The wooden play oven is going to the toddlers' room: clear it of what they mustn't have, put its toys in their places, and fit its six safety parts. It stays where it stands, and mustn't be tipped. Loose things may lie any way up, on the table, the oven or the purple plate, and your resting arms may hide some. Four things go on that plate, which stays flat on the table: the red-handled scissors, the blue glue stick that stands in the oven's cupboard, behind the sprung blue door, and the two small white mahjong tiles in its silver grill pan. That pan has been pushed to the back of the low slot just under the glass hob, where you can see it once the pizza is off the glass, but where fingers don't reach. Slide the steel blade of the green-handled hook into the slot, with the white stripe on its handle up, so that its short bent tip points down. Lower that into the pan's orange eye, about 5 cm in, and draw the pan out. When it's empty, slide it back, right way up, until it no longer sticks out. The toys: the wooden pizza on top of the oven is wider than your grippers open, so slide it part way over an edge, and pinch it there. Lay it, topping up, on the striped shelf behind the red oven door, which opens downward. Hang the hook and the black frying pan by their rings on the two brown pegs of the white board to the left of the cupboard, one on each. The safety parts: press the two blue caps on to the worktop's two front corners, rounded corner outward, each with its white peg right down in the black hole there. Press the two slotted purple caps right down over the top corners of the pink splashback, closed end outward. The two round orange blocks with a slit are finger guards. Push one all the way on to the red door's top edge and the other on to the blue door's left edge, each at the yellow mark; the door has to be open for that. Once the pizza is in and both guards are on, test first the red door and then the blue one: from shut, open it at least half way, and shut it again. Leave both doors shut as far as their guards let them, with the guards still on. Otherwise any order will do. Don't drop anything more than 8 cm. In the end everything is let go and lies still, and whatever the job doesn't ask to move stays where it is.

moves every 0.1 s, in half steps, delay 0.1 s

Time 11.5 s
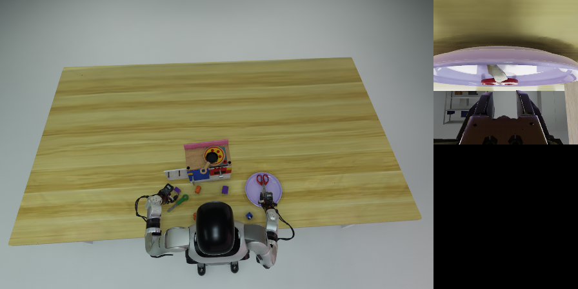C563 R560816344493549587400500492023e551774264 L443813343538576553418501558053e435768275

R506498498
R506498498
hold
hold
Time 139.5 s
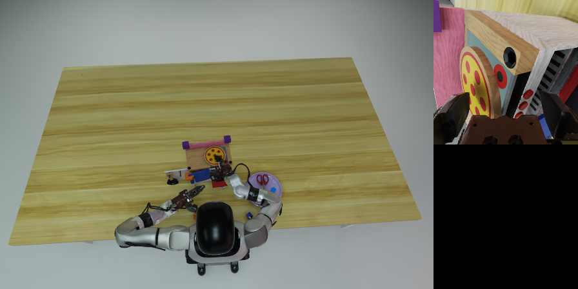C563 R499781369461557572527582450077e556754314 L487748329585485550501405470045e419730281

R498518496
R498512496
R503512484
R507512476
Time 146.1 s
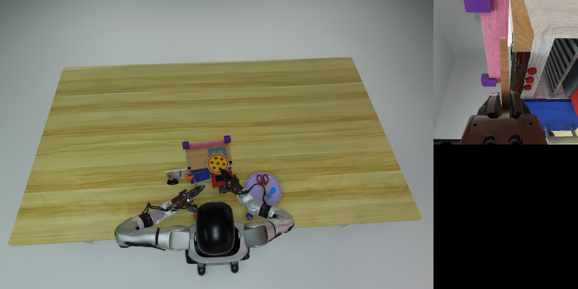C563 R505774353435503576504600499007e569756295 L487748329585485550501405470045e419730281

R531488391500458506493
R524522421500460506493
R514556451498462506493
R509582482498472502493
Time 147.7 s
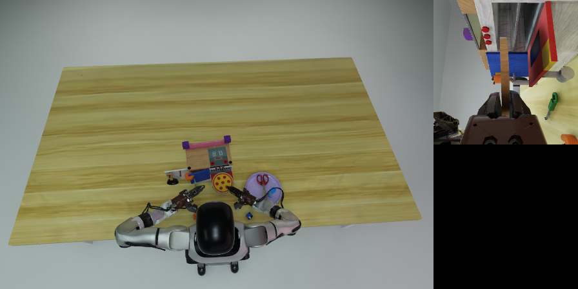C563 R511789339413500549500600500007e571755294 L487748329585485550501405470045e419730281

hold
R500502508
R499502516
R496502536
R492502548
R491502562
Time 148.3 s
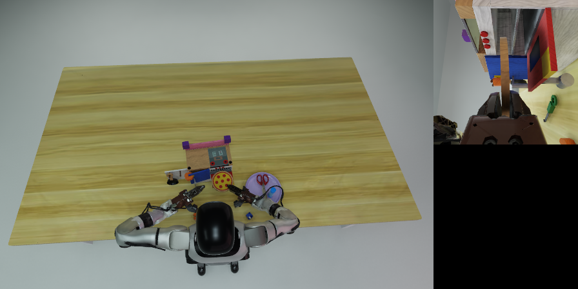C563 R510789344412500548501600501007e569756297 L487748329585485550501405470045e419730281

R495502564
R495502568
R497502568
R497504562
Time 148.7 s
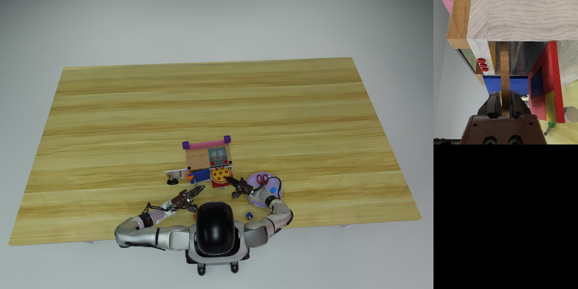C563 R508789356412501548501600500007e562758305 L487748329585485550501405470045e419730281

R497504554
R500510532
R503514516
R504508506
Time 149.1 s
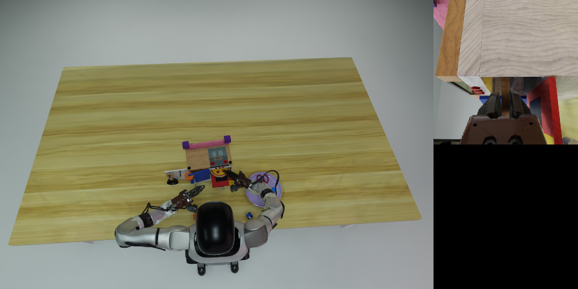C563 R508791361413501549501600499007e557759310 L487748329585485550501405470045e419730281

R500500506
R500500504
R500500504
R500500504500500498514
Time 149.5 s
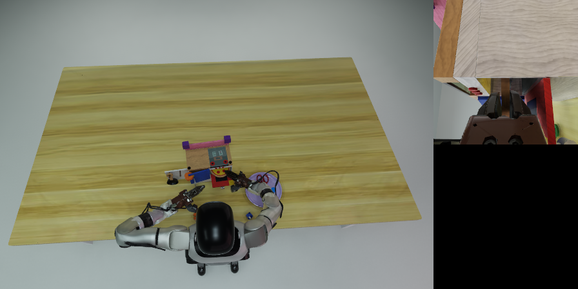C563 R508791361413500549500600500007e556759310 L487748329585485550501405470045e419730281

R500500504500500498510
R498500504500500500507
R498496504
hold
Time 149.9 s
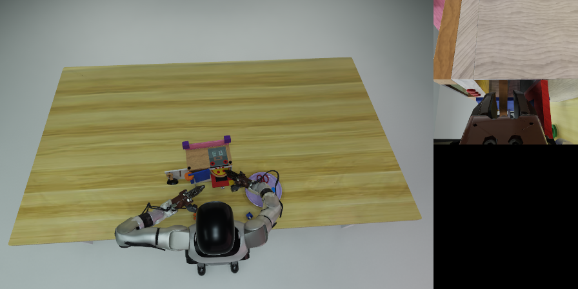C563 R508792361413501549501600500016e556759310 L487748329585485550501405470045e419730281

hold
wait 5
R514500493
R527502483
R536502470496502500500
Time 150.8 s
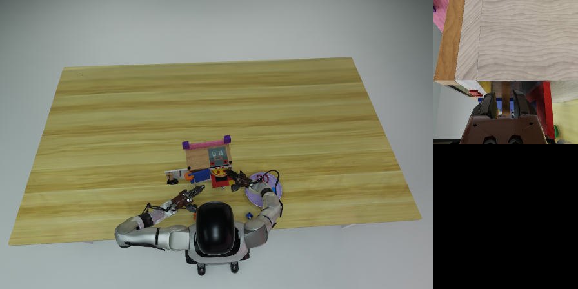C563 R510791361413500550501600500016e558759309 L487748329585485550501405470045e419730281

R536506460492502500500
R508502460478510501500
R478498465468516504500
R461492472462520508483
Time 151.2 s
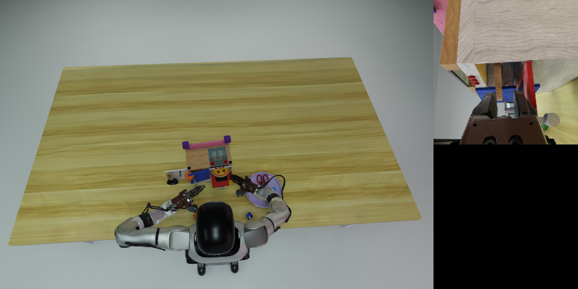C563 R513793353415509553502599488016e564757303 L487748329585485550501405470045e419730281

R461488480461522510483
R470488491461524512493
R476488495459524514500
R480488499461520514500
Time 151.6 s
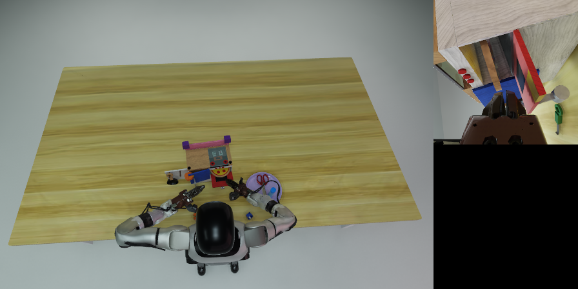C563 R507792351422517560494593465000e568757298 L487748329585485550501405470045e419730281

R484490499463520512500
R488494499472516509500
R492496498480512507500
R496498500490506504500
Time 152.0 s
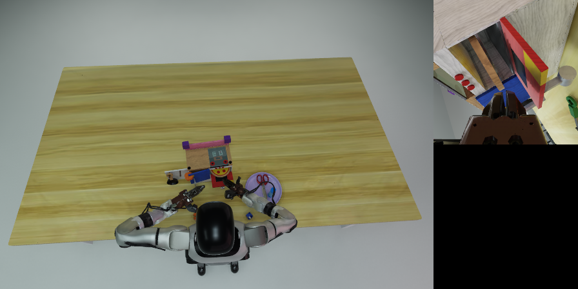C563 R505791351426524563485585450000e569757296 L487748329585485550501405470045e419730281

R500498498496504504500
hold
hold
hold
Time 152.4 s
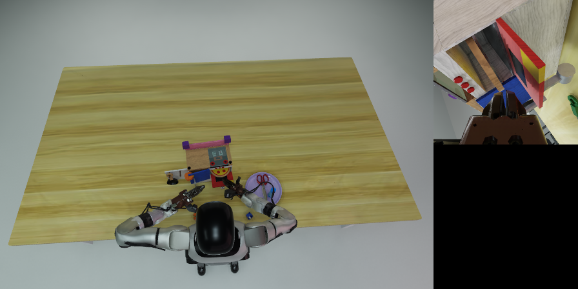C563 R505791351427525564484584449000e569757296 L487748329585485550501405470045e419730281

hold
hold
hold
hold
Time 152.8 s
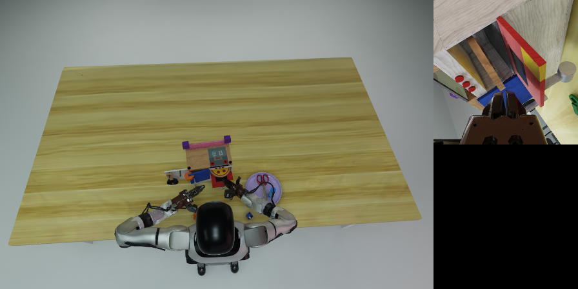C563 R505790351427524564483584449000e569757296 L487748329585485550501405470045e419730281

R498500510 L492512500490498498500
R495500520 L486524499482496495500
R496502534 L468552500461488488500
R496500538 L456572500445482483500
R496500542 L442594499429476478500
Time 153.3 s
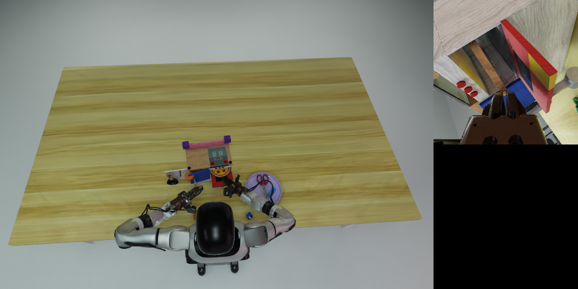C563 R503790355427524564482584449000e567758298 L483755329581490557497401488045e419730280

R498500542 L436602499423474476500
R500502536 L432608499419474476500
R503502528 L432610499417474474500
R501500522 L430612497415472474495
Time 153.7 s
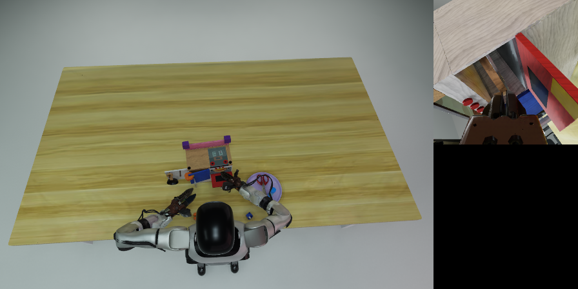C563 R503791361427524564483584449000e564759302 L472773329572509569482407531045e419733279

R499498520 L430612495415472474495
R499496514 L428610494415472474500
R502496508 L428610494415472474500
R504496508 L428606496417470474500
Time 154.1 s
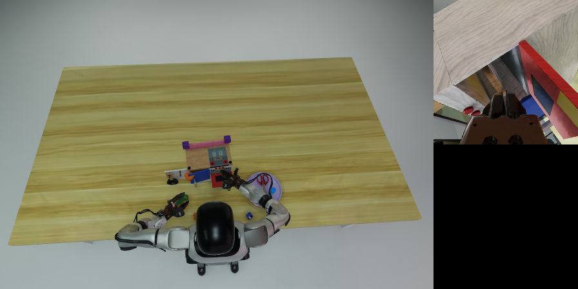C563 R502791362427524563483584448000e563759303 L461792328564535568462437567041e420738280

R504496508 L426604496419470476500
R504496498 L430596497427472478500
R505496486 L432588497433474481500
R505496470 L440572497445478485494
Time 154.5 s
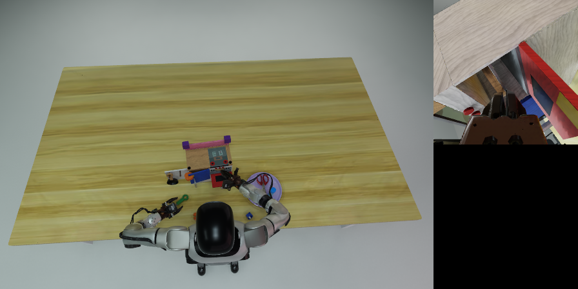C563 R503791362427524564483584448000e564759302 L451809328562555557445478581041e421746282

R504496458 L446558499454480490494
R504496464 L456542500468486494500
R499496474 L466530500476490497500
R499498486 L476514503488494501500
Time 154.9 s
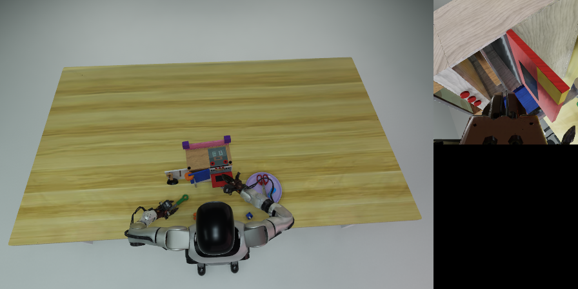C563 R504790356427524564482584448000e567758299 L446818327561562549438500578036e424751284

R500500494 L482506503496496502500
L488500501
L488500501
L490498500
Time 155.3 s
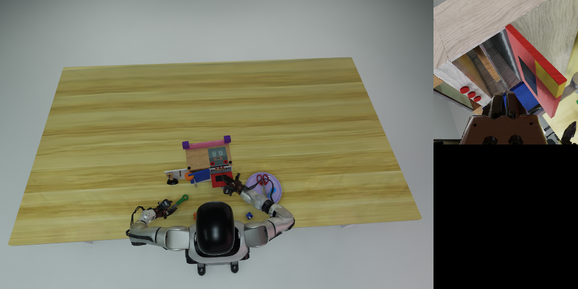C563 R504790355427524564482584448000e567758298 L445818328561563548437502578036e424752284

L490500500
L494500500
L496500500
hold
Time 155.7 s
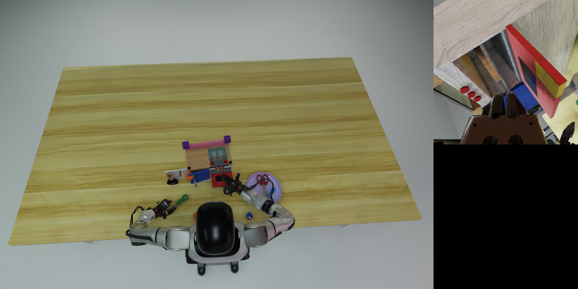C563 R504790355427524564482584449000e567758298 L444818328560564549436501577036e424752284

hold
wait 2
L508510506
L517518515
L525528523
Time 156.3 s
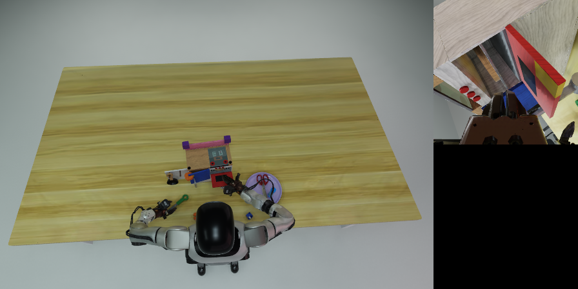C563 R504790355427524564482584449000e567758298 L445819329561563548436502577036e425754285

L529532527
L523528521
L513520517
L504510510
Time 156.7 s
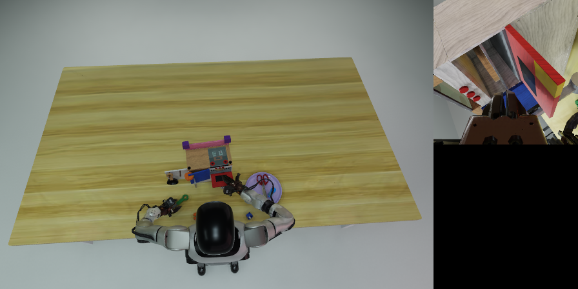C563 R504790355427524564482584449000e567758298 L449824332560564548436502577036e428758287

L504504508
L502500504500500500486
L504500504500500500486
L504498504500500500492
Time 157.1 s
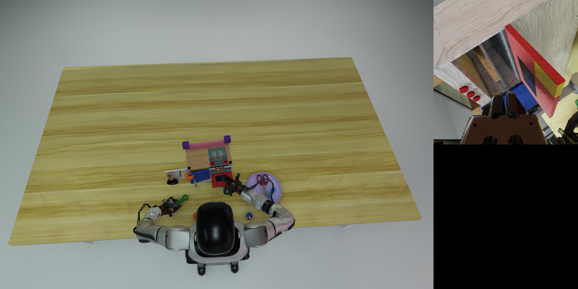C563 R504790355427524564482584449000e567758298 L449825332560564548436502577024e429759288

L504498504
L502498504
hold
L502500502500500500477
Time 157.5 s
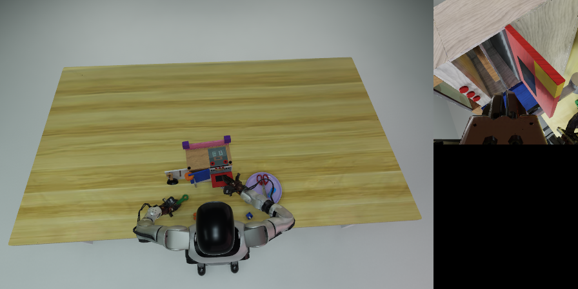C563 R504790355427524564482584449000e567758298 L449825333560564548436502577023e429758288

L502500500500500500477
L502500500500500500486
L500500500500500500486
L498500498500500500486
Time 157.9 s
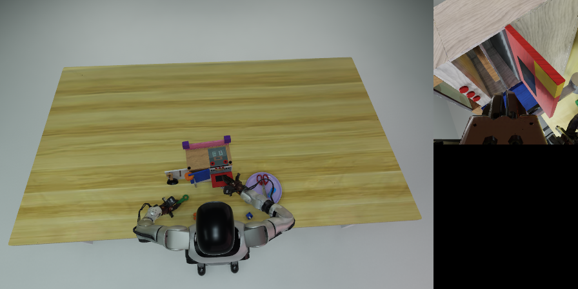C563 R504790355427524564482584449000e567758298 L450825333560564548436502577014e429758288

L498500500
hold
hold
hold
hold
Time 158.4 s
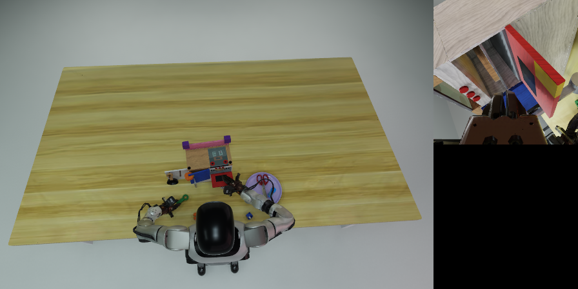C563 R504790355427524564482584449000e567758298 L449825333559564549436501577014e428757287

R500494496496498506500 L502484498
R502490492493496514500 L502466498
R507476482484494531514 L522428495514508497490
R511464479478492547506 L544400492528518493490
R515450473473490563500 L571374489549530488490
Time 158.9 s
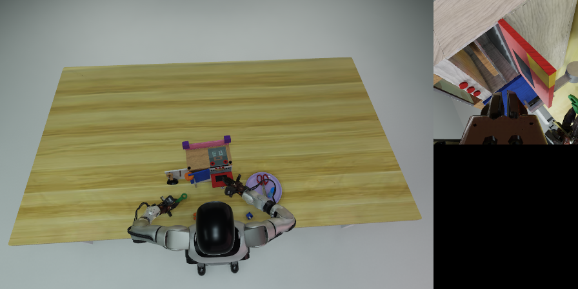C563 R505788352422519560474577441007e568758297 L449814332560561551438495578014e424750286

R515442471470488571500 L591360488561536485490
R520438469468486577507 L599352491569540483490
R522434469468486579508 L597348489571542485490
R524436467466488578510 L600352501575544488490
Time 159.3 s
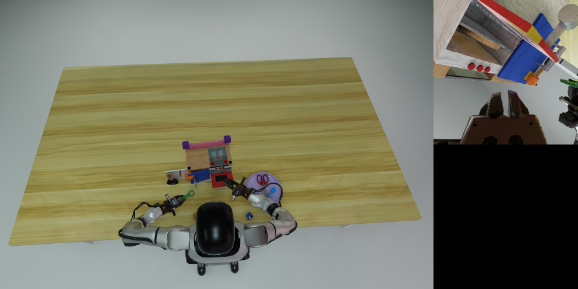C563 R508779346414495551453548426008e568759294 L463791331575537555454468583014e420741283

R524438467466488576506 L601354513577544490490
R524442467466488574509 L604366533578544494490
R524444469466488574506 L604378547580540500490
R521452471469490567508 L595398557574534502490
